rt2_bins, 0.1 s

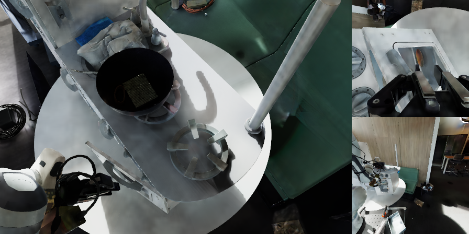R 485 54 97, 52 -35 -78, -67 41 -62, 31. Camera 487 -178 805, 34 30 -89, 64 -77 -1

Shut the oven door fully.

0 131 129 128 127 126 128 163
